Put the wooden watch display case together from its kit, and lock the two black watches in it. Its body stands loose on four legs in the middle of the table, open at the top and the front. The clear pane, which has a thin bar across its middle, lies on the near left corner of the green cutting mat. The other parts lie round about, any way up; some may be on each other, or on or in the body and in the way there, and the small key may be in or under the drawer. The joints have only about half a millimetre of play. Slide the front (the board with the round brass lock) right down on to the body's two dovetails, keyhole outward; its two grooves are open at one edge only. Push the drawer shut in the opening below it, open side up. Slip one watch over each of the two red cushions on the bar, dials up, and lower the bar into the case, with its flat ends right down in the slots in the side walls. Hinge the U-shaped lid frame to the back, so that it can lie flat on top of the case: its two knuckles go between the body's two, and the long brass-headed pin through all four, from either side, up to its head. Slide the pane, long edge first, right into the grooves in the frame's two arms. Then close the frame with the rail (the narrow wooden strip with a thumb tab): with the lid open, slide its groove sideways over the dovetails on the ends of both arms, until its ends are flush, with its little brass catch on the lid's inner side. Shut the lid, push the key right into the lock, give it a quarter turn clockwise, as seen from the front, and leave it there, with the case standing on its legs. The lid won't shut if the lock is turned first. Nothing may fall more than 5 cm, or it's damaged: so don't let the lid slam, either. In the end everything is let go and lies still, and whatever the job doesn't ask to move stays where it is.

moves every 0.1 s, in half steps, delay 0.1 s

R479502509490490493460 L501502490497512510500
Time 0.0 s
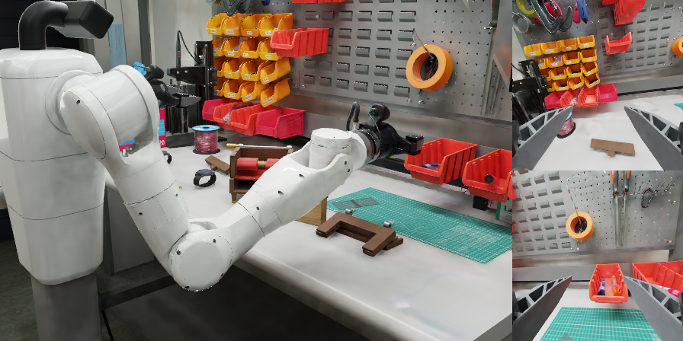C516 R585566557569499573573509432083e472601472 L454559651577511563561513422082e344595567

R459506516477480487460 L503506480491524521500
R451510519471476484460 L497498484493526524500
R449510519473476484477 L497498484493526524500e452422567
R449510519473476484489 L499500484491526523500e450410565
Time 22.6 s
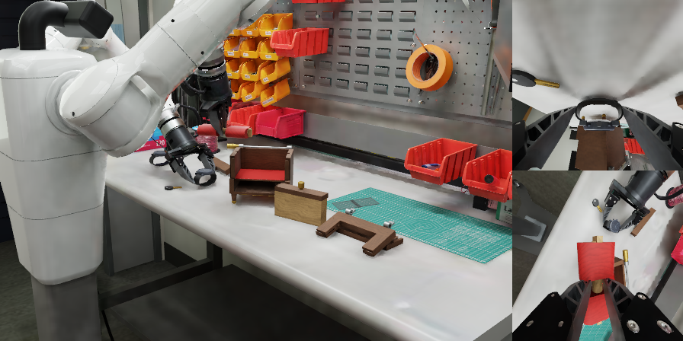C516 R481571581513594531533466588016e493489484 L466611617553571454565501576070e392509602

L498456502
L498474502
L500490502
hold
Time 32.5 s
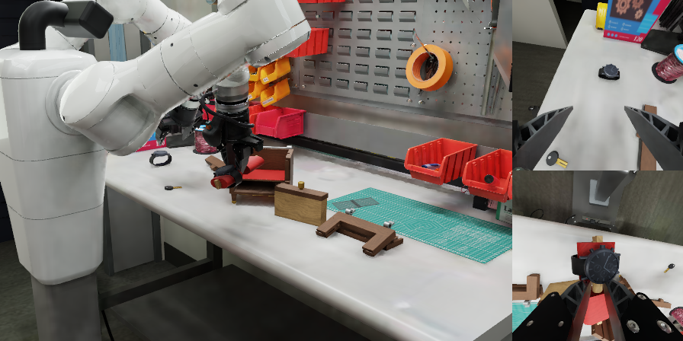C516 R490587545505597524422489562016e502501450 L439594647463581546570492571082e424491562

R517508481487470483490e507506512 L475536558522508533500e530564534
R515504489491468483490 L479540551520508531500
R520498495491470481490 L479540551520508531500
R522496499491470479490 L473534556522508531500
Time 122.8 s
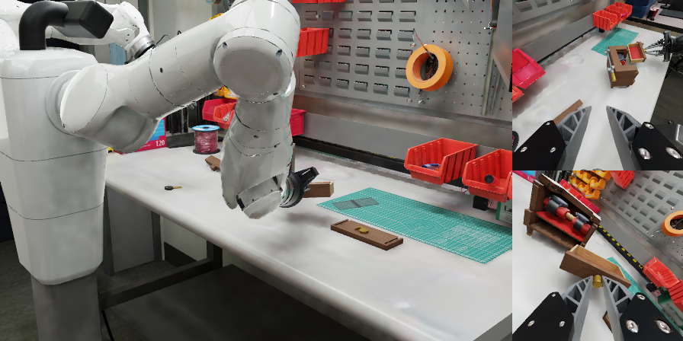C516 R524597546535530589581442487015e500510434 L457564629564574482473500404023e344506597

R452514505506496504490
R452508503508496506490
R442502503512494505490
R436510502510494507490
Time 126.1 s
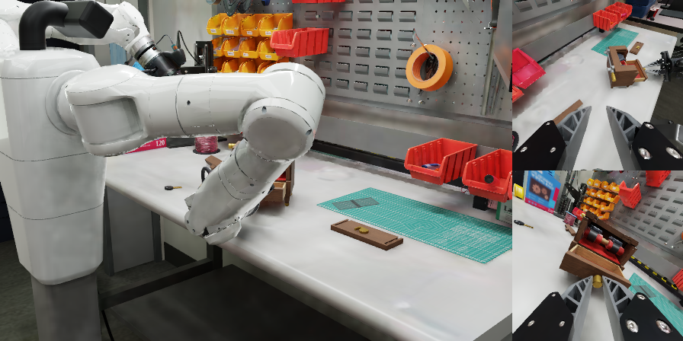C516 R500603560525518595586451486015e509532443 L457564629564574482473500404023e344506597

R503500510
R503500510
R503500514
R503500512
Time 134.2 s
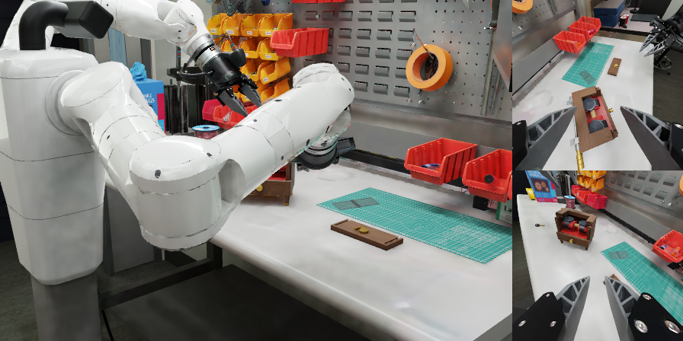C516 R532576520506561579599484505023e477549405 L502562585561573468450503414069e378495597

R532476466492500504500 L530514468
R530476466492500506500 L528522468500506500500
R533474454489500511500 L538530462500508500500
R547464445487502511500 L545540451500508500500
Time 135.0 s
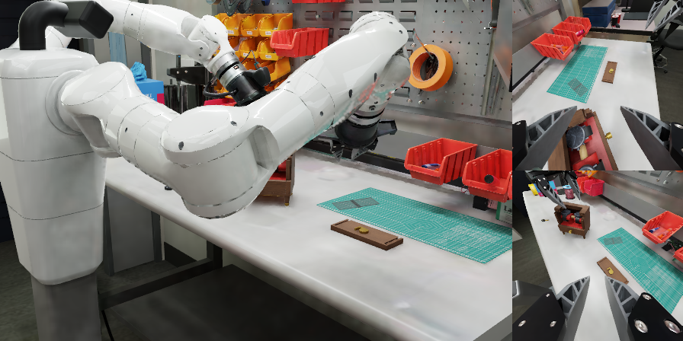C516 R545566503497573569600497508023e487541411 L516573571559572463443505418069e395498596

R530478468492500506500 L526526472
R511494489 L526526472500504500500
L538534466502506498500
L543546451500508498500
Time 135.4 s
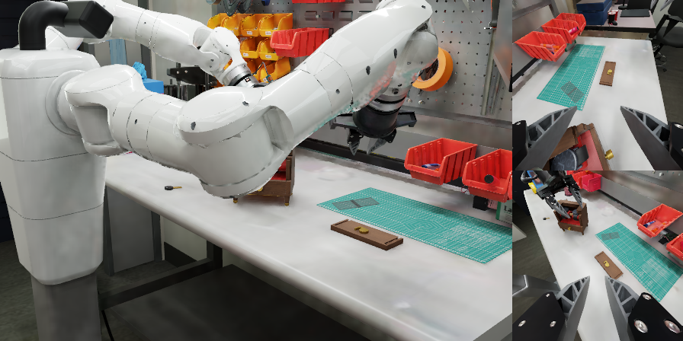C516 R549564499495575566600500508023e490537413 L521578566558572462440506420069e402501594

L526528472
L526526472500504500500
L538532466502506498500
L541544453500508500500
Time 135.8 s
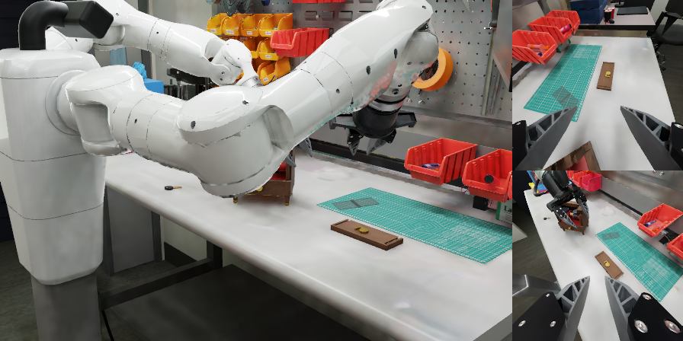C516 R548564499495575566600500508023e490537413 L528585559557572460437506422069e410505592

L527528474
L529526474500504498500
L538532466502506498500
L537542456500508500500
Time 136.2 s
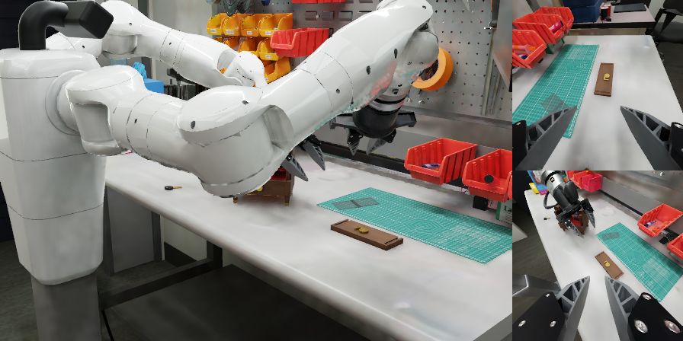C516 R548564499495575566600500508023e490537413 L535592553556572458435507425069e418510588

L526526472
L523522481500504498500
L523520479
L519522477
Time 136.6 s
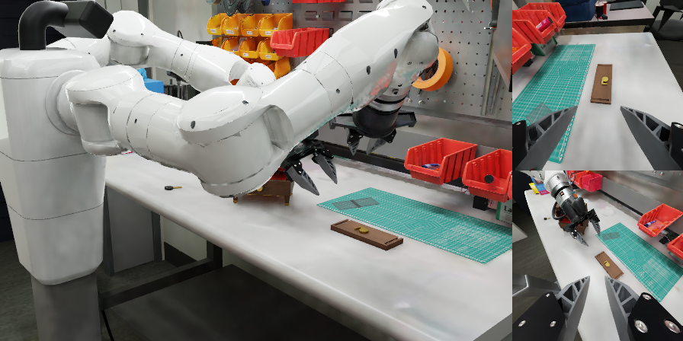C516 R548564499495575566600500508023e490537413 L540597547555571456432508427069e425516584

L517518483500502500500
L515514487
L511512489500504500500
L508510492e515498479
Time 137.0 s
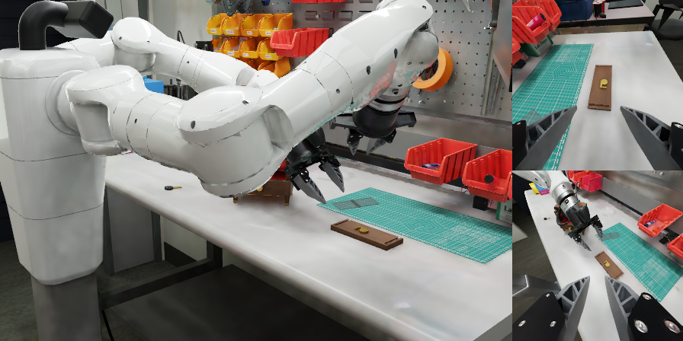C516 R548564499495575566600500508023e490537413 L544601543554571455430508429069e429519580

L508510492e513496479
L508512496
L510508493
L506506494
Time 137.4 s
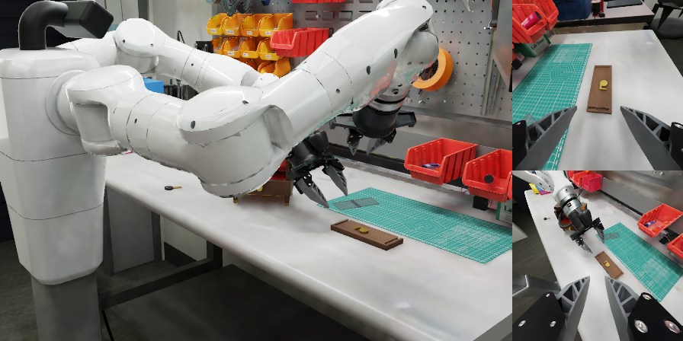C516 R548564499495575566600500508023e490537413 L545602542554571455430508429069e431520577

L502504498
L500502500
hold
hold
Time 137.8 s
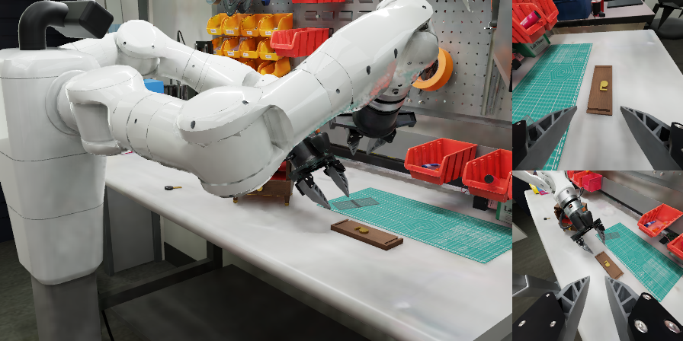C516 R548564499495575566600500508023e490537413 L546603541554571455430508429069e432521577

hold
L506520492500502500500
L513536485
L509530489
L510522491498502500500
L514522493
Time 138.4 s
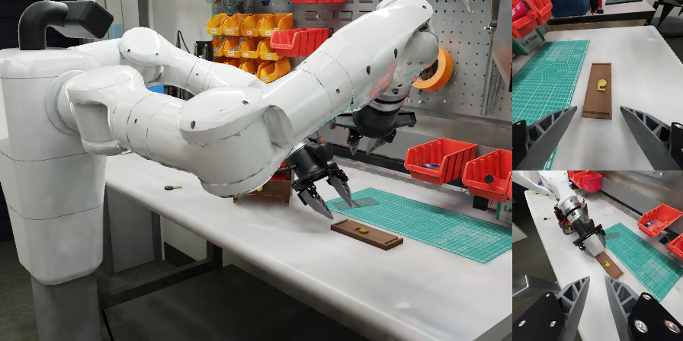C516 R548564499495575566600500508023e490537413 L548608539553571454429507430069e434525574

L512526491
L510520493
L510514495
L510512493e511506479
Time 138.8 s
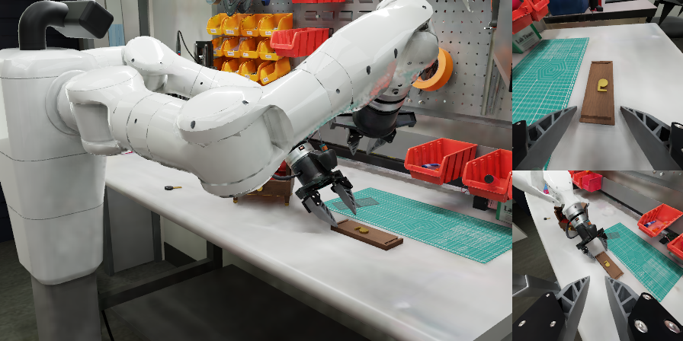C516 R548564499495575566600500508023e490537413 L550612537553571453429507430069e436530572

L506508496e509500483
L504510502
L508506502
L508510494
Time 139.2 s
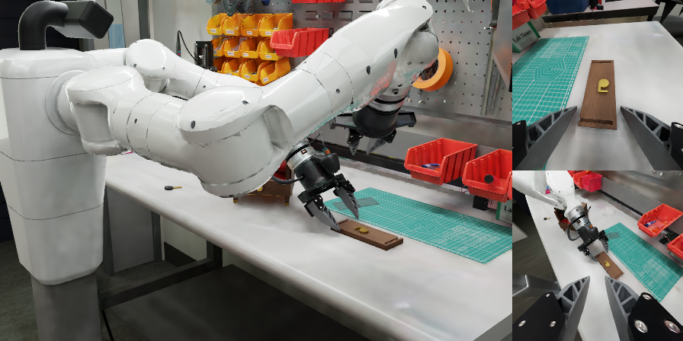C516 R548564499495575566600500508023e490537413 L551614536553571453429507430069e438531569

L506508496
L502504500
hold
hold
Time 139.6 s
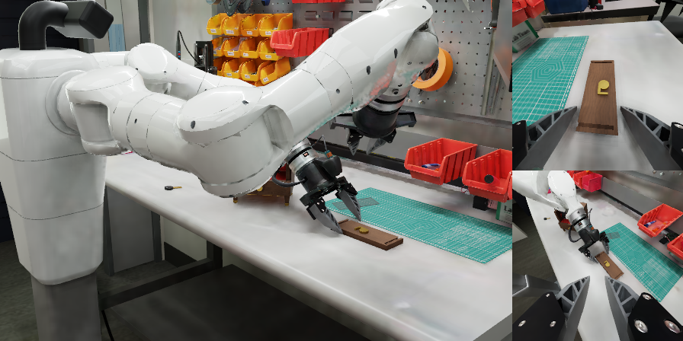C516 R548564499495575566600500508023e490537413 L552615535553571453429507430069e439533567

hold
L500500502500500500460
L500500502500500500460
L500500500500500500460
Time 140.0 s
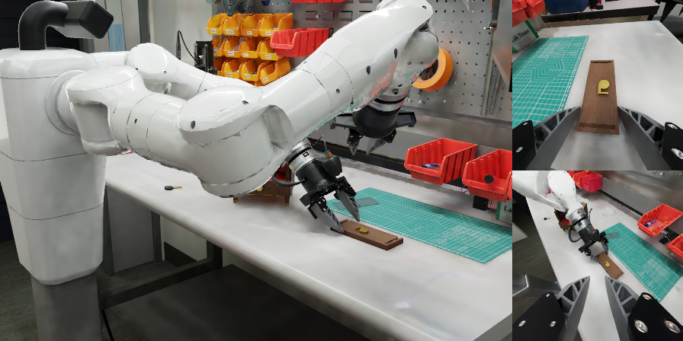C516 R548564499495575566600500508023e490537413 L552615535553571453429507430058e439533567

L500500500500500500460
L500500500500500500460
L500484500
L500466500
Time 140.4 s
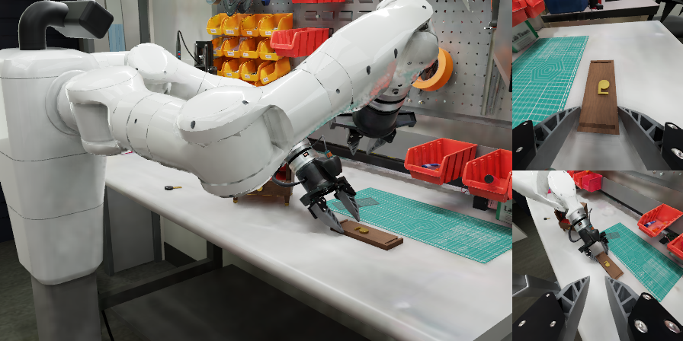C516 R548564499495575566600500508023e490537413 L552615535553571453429507430058e438532568

L502454500
L504450498
L502468498
L502484498
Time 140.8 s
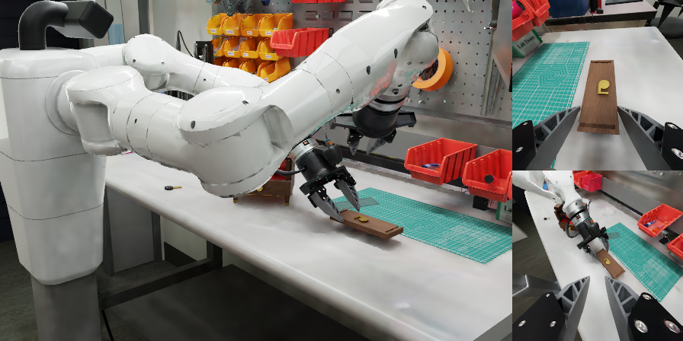C516 R548564499495575566600500508023e490537413 L552608536553571454429507430058e438528568

L500496498
L502496498
L502494500
L502494500
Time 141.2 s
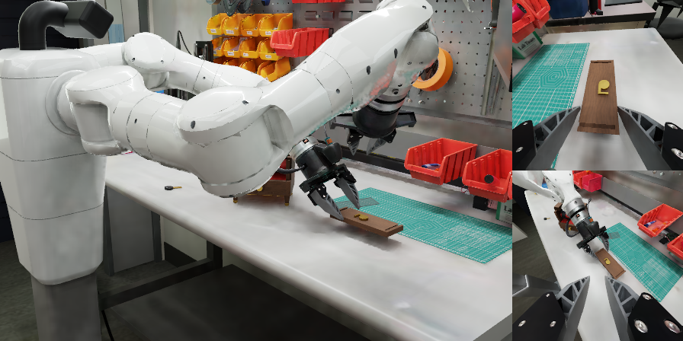C516 R548564499495575566600500508023e490537413 L551607535552571453429507430058e438527568

L502496500
hold
hold
R489492519502494492512 L481482513494494502490
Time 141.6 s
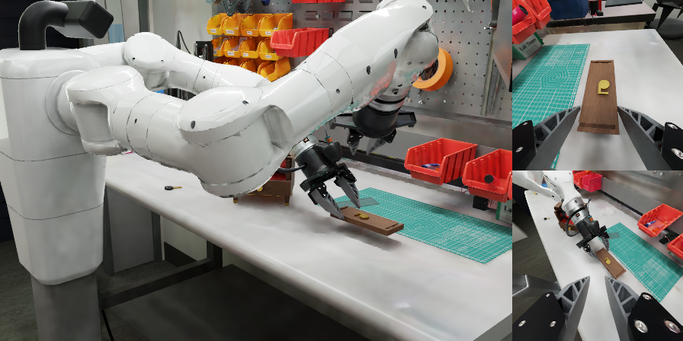C516 R548564499495575566600500508023e490537413 L552607535553571453429507430058e437526569

R476486537503488484512 L461464526490486507490
R469484544503484480507 L454456535490486509490
R470484542503484480500 L451456525488488507490
R471482544505482480500 L450458527488486507490
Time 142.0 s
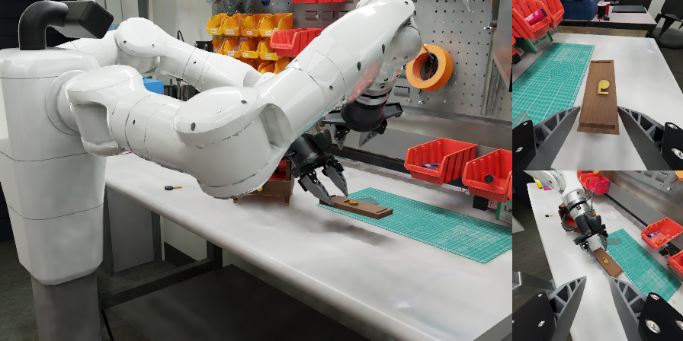C516 R544562505497574567598490516035e489537413 L545600541554570453435499424058e431518577

R470484542503484480500 L452458529490486509490
R470484542503484480500 L452456527490488509490
R469484544503484478500 L452456529488486507490
R471484544503484480500 L454458531490486507490
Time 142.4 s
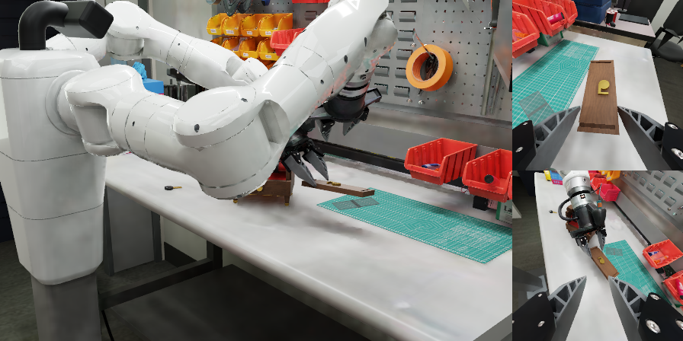C516 R538559514500573569593475527035e489537413 L535592547555569454444489418058e421509585

R469482544503482480500 L452458529490486507490
R469482546505482480500 L452456529488486507490
R471484544505484480500 L454458531490486509490
R471484544503484480500 L454458531490486509490
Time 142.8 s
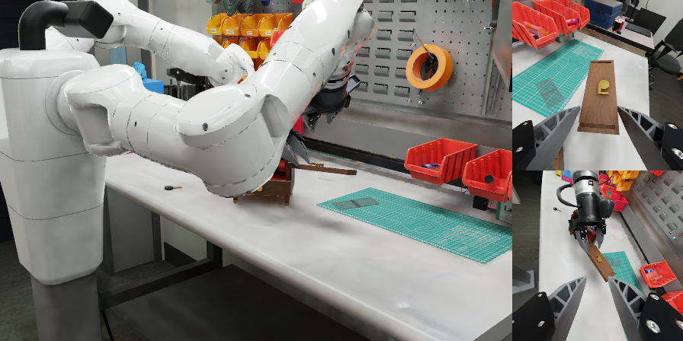C516 R532555523502571571585462537035e490537414 L525583554556569454454480413058e410503591

R469484544503484480500 L452456531488486507490
R471482544503484480500 L454460533490486507490
R471484544503484478500 L452460533490486507490
R469482546503484478500 L452458533490486507490
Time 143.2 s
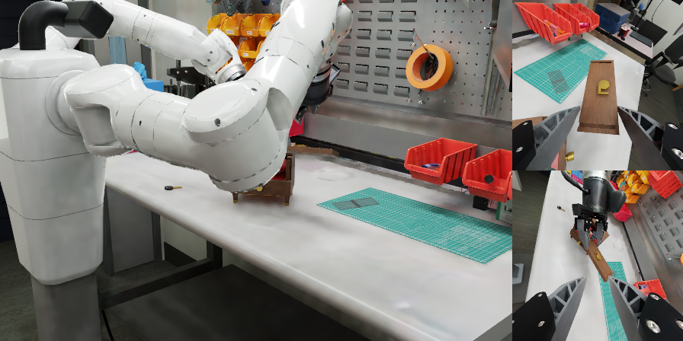C516 R526552532503569572574450545035e493536416 L516574560557568454465470411058e398498594

R468484542503484480500 L454460533490486507490
R471482544503482480500 L454460533490486509490
R471484544503482478500 L450460535488484509490
R471484544505484480500 L454458535490486507490
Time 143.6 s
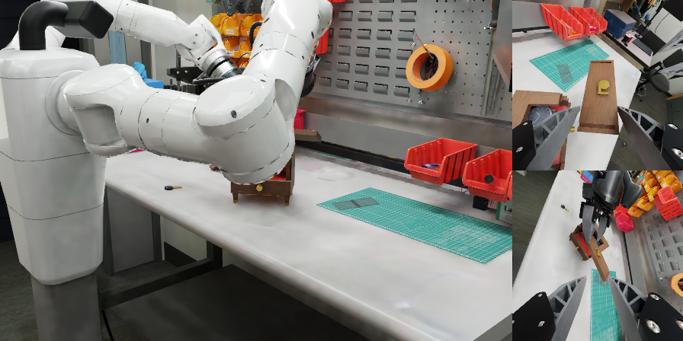C516 R520549540504567574560439552035e496534419 L506566567558568455476461411058e387495596

R471484544505484480500 L454460533490486507490
R471482544503484478500 L454458533490484507490
R468482542503484480500e524500531 L454460535490486507490
R469482544503484480500e524504533 L452460535490486507490
